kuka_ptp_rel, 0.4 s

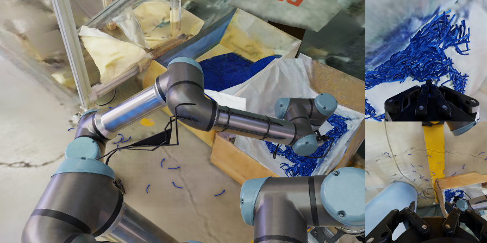R joints 44 -127 109 -94 -69 -40, 376 -365 437, 49 0 -87, 2 100 1, 88. L joints 56 -35 54 -105 -76 -104, 776 17 33, 8 23 -97, -94 35 0, 3. Camera -83 -413 1086, 38 56 -74, 82 -57 0

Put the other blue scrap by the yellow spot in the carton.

L: GRIP(2.6)
